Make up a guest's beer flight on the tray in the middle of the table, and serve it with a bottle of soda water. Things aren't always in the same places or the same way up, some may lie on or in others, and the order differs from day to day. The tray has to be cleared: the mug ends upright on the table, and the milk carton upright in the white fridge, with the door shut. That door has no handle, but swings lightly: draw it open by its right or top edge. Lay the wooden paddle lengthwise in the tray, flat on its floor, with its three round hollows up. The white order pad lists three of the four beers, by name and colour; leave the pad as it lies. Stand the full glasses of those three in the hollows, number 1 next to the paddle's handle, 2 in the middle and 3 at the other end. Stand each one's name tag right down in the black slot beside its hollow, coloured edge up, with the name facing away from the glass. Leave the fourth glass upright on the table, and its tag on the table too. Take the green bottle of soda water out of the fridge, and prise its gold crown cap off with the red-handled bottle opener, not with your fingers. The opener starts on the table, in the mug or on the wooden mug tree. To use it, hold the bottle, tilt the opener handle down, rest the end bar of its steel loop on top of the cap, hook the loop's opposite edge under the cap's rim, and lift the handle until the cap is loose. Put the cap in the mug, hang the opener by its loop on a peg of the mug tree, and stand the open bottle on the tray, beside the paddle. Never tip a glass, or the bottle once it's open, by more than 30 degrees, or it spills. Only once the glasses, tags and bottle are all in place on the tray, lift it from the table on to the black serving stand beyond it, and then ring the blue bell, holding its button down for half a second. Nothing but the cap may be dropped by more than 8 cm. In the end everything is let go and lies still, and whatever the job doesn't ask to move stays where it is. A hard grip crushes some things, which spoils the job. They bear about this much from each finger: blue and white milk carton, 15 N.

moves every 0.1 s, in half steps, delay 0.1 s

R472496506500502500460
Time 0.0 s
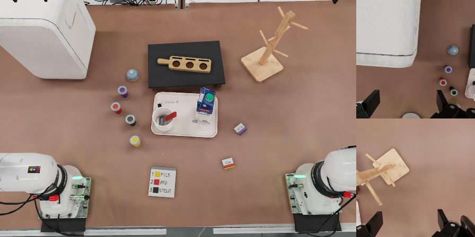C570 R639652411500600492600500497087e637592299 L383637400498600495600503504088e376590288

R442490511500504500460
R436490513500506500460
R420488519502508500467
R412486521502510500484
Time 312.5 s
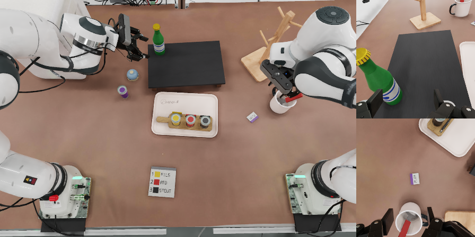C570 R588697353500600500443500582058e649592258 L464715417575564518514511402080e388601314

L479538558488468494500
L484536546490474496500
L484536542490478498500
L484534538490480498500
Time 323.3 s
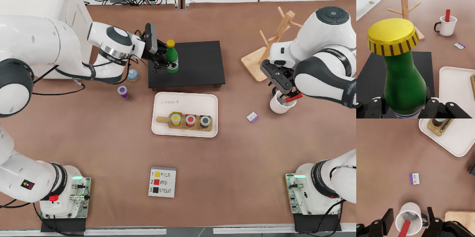C570 R588697353500600500443500582058e649592258 L494714396579561504506499400053e396602313

L537500404502526502490
L537506404502526502490
L535510408504526502490
L535520412504526502490
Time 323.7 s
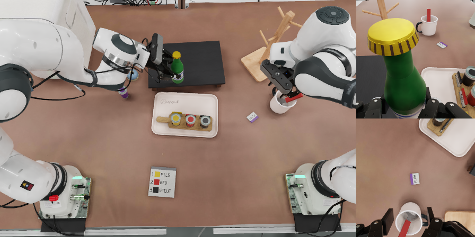C570 R588697353500600500443500582058e649592258 L500717383579561495495499400053e397601311

L535530416504526502490
L533534422502524502490
L533548428502524500490
L535560432500524500490
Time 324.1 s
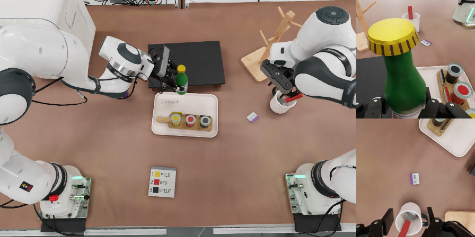C570 R588697353500600500443500582058e649592258 L503722371578562487484500401053e399602311

L530568452500518500490
L526572472500512500490e536536536
L522570490500506498490
L524560504
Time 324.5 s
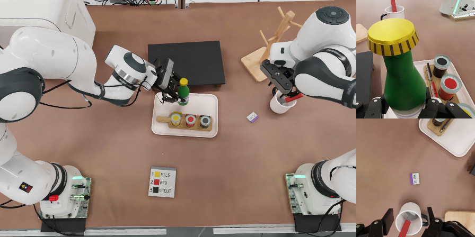C570 R588697353500600500443500582058e649592258 L504731364576563481477499403053e402604313

L524546510
L526536514
L526530514
L526520514
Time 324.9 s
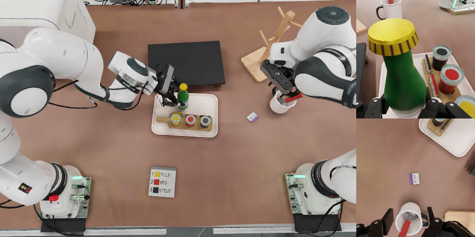C570 R588697353500600500443500582058e649592258 L504739363575563480476499403053e404608317

L524516512
L522516512
L522516512
L522518510
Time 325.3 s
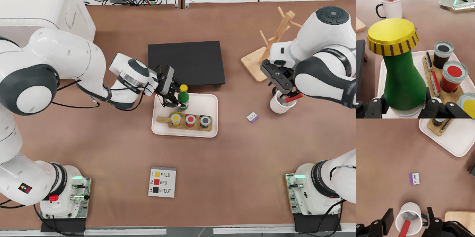C570 R588697353500600500443500582058e649592258 L504742363576562480476499403053e405610319

L522520510
L522520510
L522516512
L522510512
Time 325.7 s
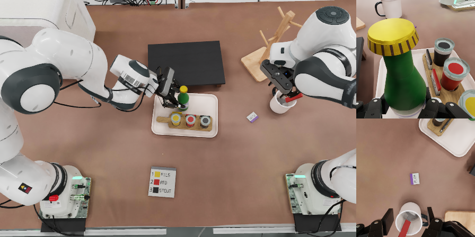C570 R588697353500600500443500582058e649592258 L505744363576562480476499403053e406611320

L522506512
L520506510
L520506510
L518506508
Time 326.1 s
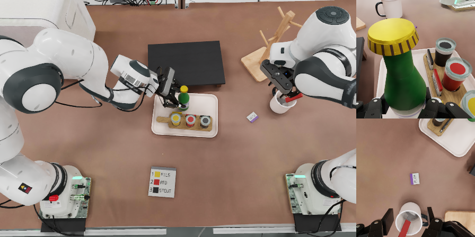C570 R588697353500600500443500582058e649592258 L506744364576562481476499403053e407612321

L512506506
L506506502
L500506500
L498506500
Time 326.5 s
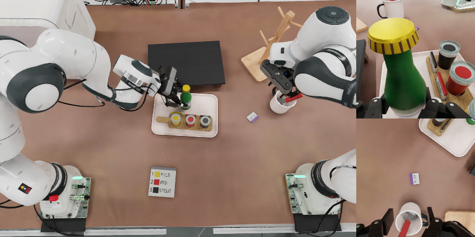C570 R588697353500600500443500582058e649592258 L508744365577561481476500403053e407613321

L496506498
L496506498
R516514506502508488486 L496506498
R530526512506516476486 L496506498
R548540516510524462487 L496506498
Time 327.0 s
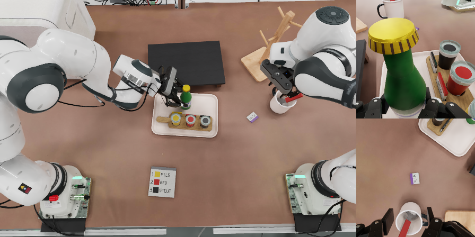C570 R590697354503600501445501584044e648592259 L508744365577561481476500403053e407613321

R556550519512528454500 L496506498
R558556519512530452500 L496506498
R558556521512530452500 L496506498
R560554523512530452500 L496506498
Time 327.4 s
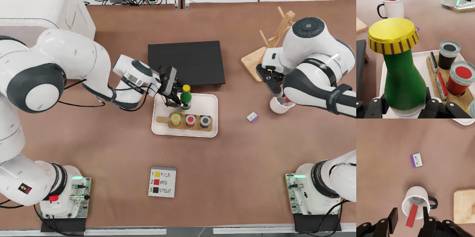C570 R597703356523597505457505590044e642591262 L508744365577561481476500403053e407613321

R558550525512530452500 L496506498
R556548527512530452500 L496506498
R554548526512530454500 L496506498
R552550526512530454500 L496506498
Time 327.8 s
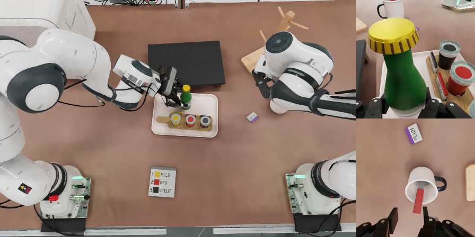C570 R606711358546588506473507596044e634589271 L508744365577561481476500403053e407613321

R552550526512530454500 L496506498
R534538522508522466500 L496506498
R530534520508518470500 L496506498
R528528520508516472500 L496506498
